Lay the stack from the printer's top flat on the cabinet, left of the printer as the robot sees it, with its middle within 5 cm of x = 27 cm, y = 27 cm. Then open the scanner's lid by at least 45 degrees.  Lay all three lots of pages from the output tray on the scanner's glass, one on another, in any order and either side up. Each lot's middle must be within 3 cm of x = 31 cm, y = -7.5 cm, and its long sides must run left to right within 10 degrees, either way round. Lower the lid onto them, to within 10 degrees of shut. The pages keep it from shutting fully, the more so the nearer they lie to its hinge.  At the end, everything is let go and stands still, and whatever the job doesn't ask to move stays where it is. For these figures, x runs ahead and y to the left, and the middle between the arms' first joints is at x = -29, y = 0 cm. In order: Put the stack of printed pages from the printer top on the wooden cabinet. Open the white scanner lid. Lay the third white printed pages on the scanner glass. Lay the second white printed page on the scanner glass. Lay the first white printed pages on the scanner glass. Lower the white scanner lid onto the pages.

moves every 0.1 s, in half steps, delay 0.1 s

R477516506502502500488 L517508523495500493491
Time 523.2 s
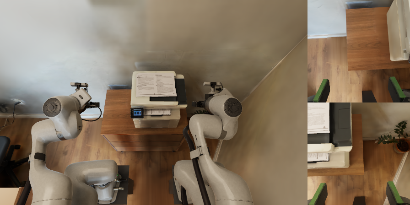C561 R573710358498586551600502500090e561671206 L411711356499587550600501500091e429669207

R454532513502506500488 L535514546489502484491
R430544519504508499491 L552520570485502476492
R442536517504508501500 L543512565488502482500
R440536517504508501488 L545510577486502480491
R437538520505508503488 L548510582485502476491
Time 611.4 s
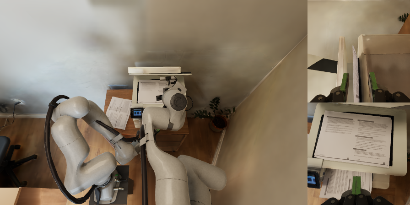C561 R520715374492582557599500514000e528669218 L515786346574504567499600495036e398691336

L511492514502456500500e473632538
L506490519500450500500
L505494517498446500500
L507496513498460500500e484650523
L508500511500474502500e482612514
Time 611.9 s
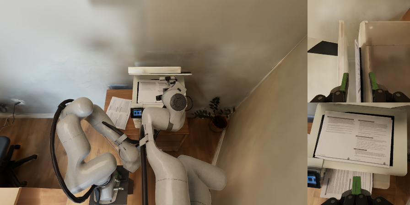C561 R520715374492582557599500514000e528669218 L515785347555504583500600495036e398707342

L505500515500484502500
L500498522502488502500
L498494523504490501500
L496492521504492501500
L499492516504494499500
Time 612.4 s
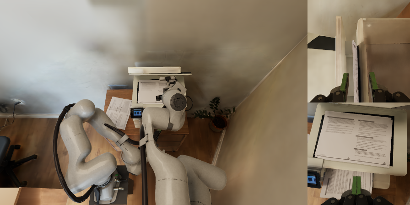C561 R520715374492582557599500514000e528669218 L516786347550506586499600494036e397717343

L502492510
L503492504
L504492499
L504494497
L502496500
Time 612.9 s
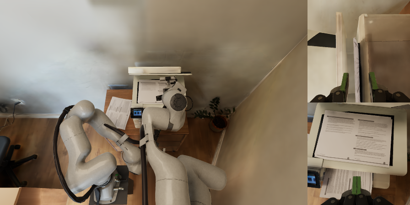C561 R520716373492582557599500514000e528669218 L516786348549505587500600495036e396719343

hold
hold
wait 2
L510500522
L523502547
L529504556e474520491
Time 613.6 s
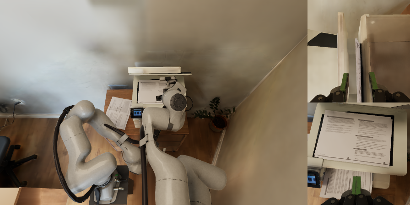C561 R520716373492582557599500514000e528669218 L517784351549503587501600496036e395720343

L530508553e469530488
L525512546494500503500
L525514538494500501500
L521514523494500501500
L516514511494502501500e491524496
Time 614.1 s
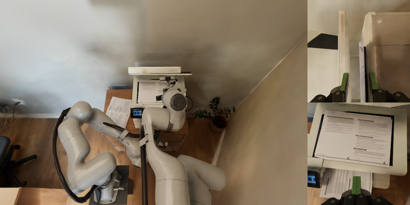C561 R520716373492582557599500514000e528669218 L521784360549501587501600498036e392722341

L513512502493502503500e491518496
L510510498494502503500
L506510499494502503465
L506510499494502501465
L504508499494502501467
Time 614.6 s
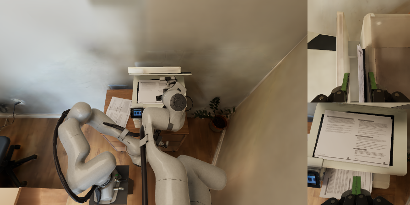C561 R520716373492582557599500514000e528669218 L522785360549503587501600497022e391724341

L502506502496500501478
L502504500498500502489
hold
hold
hold
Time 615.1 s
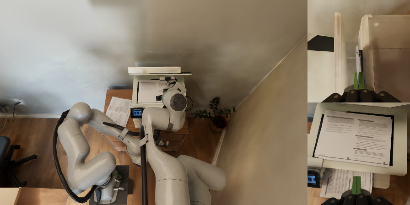C561 R520716373492582557599500514000e528669218 L522785360549505587500600495002e391725341

hold
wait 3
R501482518505486505514 L502490487504500499499
R501464536510470508507 L501480475510500500499
R500452553513456514511 L501474461512500500499
R495448562514448518500 L499468449514498497499
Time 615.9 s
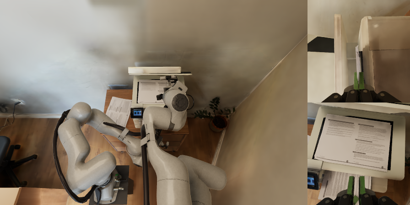C561 R522711376487579561597498522008e531666219 L523785359550504587499600497002e393725342

R489448571514446520513 L495472432512500498499
R486446576514444520507 L493478422509498496499
R485444580514444520513 L489484429506506497499
R487442582516444519506 L487488439506514497499
R487440584516444519514 L480486457504524497499
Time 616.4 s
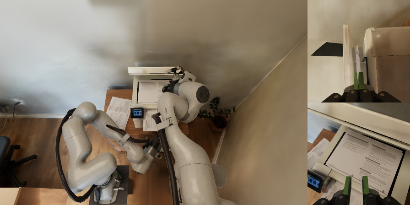C561 R522701386462570560586503551026e545655229 L525782346553501585499600500002e396725343

R487440582516444517509 L476486468506532497499
R487440580516444517514 L467482474505536495499
R489438580518444519507 L459482477503538495499
R489442580518444519513 L454484474503544495499
R491448581518444519507 L454484472503550495499e458338441
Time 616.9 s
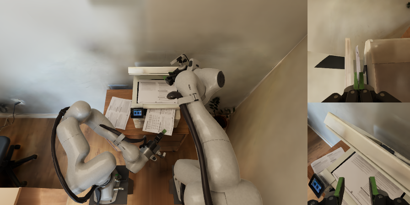C561 R521691396438560550565503576044e555647245 L524782342569500572499600501002e390715339

R489458581514446518511 L452484470501556496499e467334433
R487468582510450519505 L448484471500556498499
R485482580492458520505 L448484471500556498499
R482492579477464519500 L449486469500558500499
R480506577465470517500 L453488466498558500499
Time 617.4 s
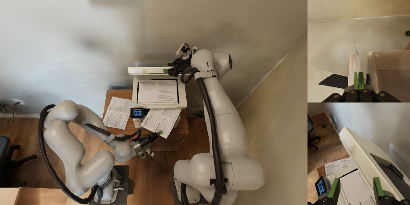C561 R519686405421553531542509590055e560643266 L517781338589497546502600503002e383694330

R480516575458472516500 L455492468498558502499
R483528572454474513500 L455492468496558503499
R487536570451474511500 L457494467496558503499
R489538569449476510500 L457494467495558505499
R491540569449476510500 L457494465495558505499
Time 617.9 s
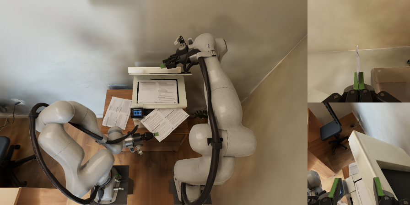C561 R513690414413550504526537589055e563647292 L511780334599496513503600504002e386680322

R495540568449474510500 L454496464493558507499
R496540566451474509500 L454496464493556505499
R497540568451474509500 L454494462493556505499
R494540566451474511500 L456492460493558503499
R492538567451474511500 L456488460493558503499
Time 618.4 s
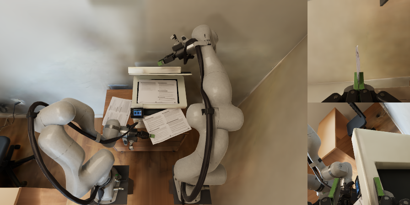C561 R509697422412542477512565575055e565662318 L504780329598499479502600504002e390674320

R492536567452476513500 L456486460493558505499
R500526555466482513500 L460458469491546508499
R508510543484488511500 L461432477492532510499
R517490527497492507500 L463424478494522509499
R519482513501494504500 L463414476494518513499
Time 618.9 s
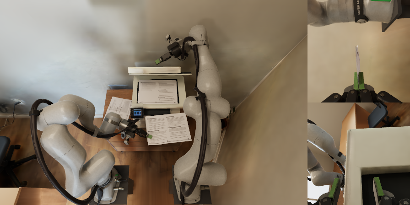C561 R506704429413531461502580560055e567683338 L500773327591498458503600502002e396668317

R516484507 L461408475495514515499e596388394
R513492504 L461408475495510515499e606390384
R509500504 L467428474495506515499
R505502505 L471440475495504515499
R503498504 L475448476494504513499
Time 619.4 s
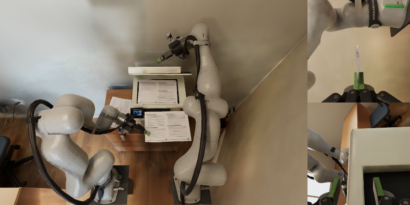C561 R508703430414530460500580560055e568688340 L497758327588502452500600503002e407655305

R500494502 L476450478492502512499
R498492498 L476456482492502512499
R498494498 L479462484492500512499
L481470483494500509499
L483474483494500509499
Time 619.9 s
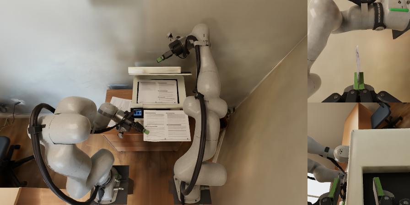C561 R508702430414530460499580561055e569690341 L495751327587504451497600503002e417649296

L483474483491500508499
L485474485491500508499
L485474487491498506499
L485480487491498506499
L485486487491498506499
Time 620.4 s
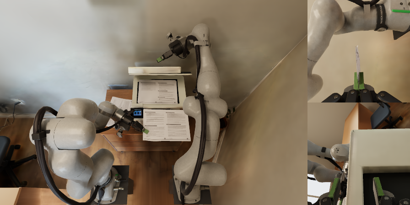C561 R508702430414530460499580561055e569690341 L495747326587506450496600504002e422647292

L487490486491498506499
L488492488491498504499
L488492488491500504499
L490494490493500503499
L493496493
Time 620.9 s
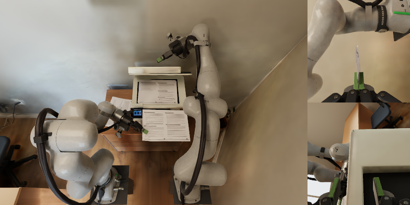C561 R508702430414530459499580560055e569690341 L493746325587505451494600501002e424646290

L497498494
hold
hold
R500504502
R501504504
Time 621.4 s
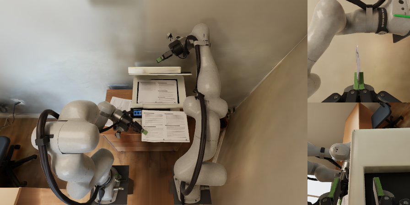C561 R508701430414529459499580560055e569689341 L493746324587506450493600500002e426646288

R501504504
R501502504
R501502504
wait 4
L489492529500500502499
L480484557501500504499
L471476581501500508499
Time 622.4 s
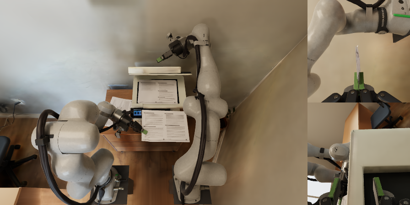C561 R508702430413530460499580560055e569689341 L493745327587507451492600500002e425646289

L474482566501502506499
L471486571499502504499
L469492575499502504499
L466496588497502505499
L466500600
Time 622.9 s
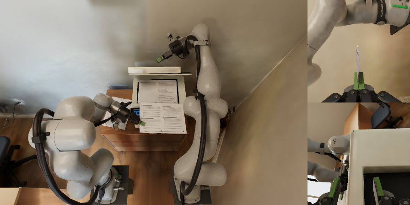C561 R508702430413530460499580560055e569689341 L488742340587511452488599501002e420647292

L467506606498502502499
L469510608
L478512579
L483516581498504502499e444546568
L485520584
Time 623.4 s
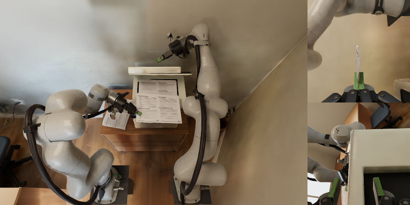C561 R508702430414530460500580560055e568689341 L483740355587511452487599500002e408652301

L484524597499504506499
L485530605499504504499
L488536608
L490542610
L495548611
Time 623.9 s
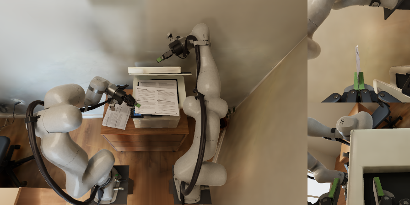C561 R508702430414530460500580560055e568689341 L480742373586513452485599501002e401662313

L497552613
L499556612
L500548586e493574572
L501554583e501576571
L501560583499502504499
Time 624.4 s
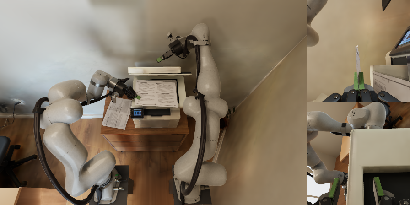C561 R508702430414530460500580560055e568689341 L480746388587512452486599500002e397673323

L500550563499504506499
L497554562497504507499
L497558560497504507499
L494554546498504509517
L495548529498504513517
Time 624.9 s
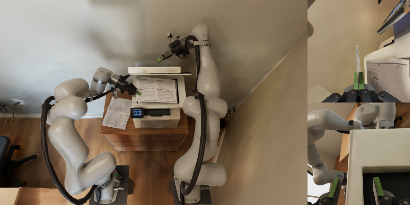C561 R508702430414530460500580561055e568689341 L480753399587514452484599500009e398681330

L499542514504504520519
L499540506513506526509
R492512481 L501540504520504533508
R483526465 L503540504525504536500
R479534453 L502538500528504540508
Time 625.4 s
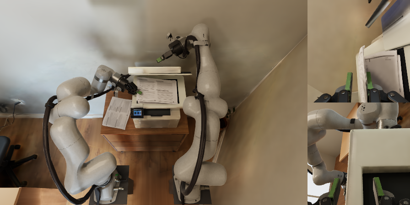C561 R507703430414530459499579561055e568687340 L481756401584525452475597507027e400680331

R477532443 L499540492528504540505
R481524441 L496542489528502540508
R482520438 L493544487530502539500
R490512449498506498500 L489546486530504539508
R497506460498506498500 L489544486532504539505
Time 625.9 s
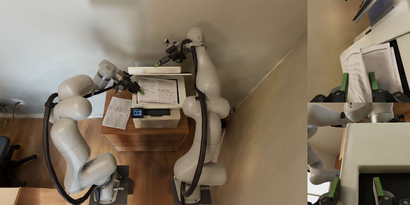C561 R503709424414530458498579561055e566679336 L483758401576548457457588521037e406672327

R500502469 L469536498524504530500
R501500475 L450528507518504521500
R500500480500504498472 L421518515510498510500
R499500482500502498472 L404512520507492505500
R499502482498502498475 L419510515504494501500e494492489
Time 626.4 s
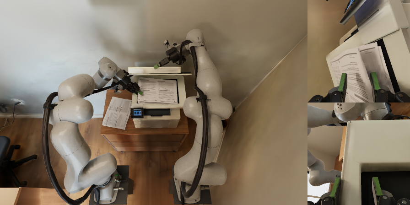C561 R503709422413530460499579561041e566675332 L476759403571559462447581526041e408667322

R499506484496502499460 L418498507502490498500e493486483
R498514488496500499469 L422486507501486496500
R498516490496500499472 L421478505501482494500
R499514492494498499472 L433482500503484493500
R499514494494498499472 L438486495503486493500
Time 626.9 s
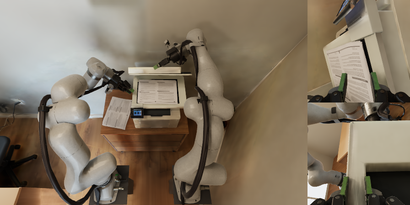C561 R503708421413531461500578562028e566672330 L461756406577557469447582520041e405665319

R499514494494498499490 L448492492501488494500
R499514494494498499490 L456494492501490496500
R499512494494498499490 L460498491501492496500
R499512496494498499490 L466500492502492498500
R499512496494498499490 L472502491502494498500
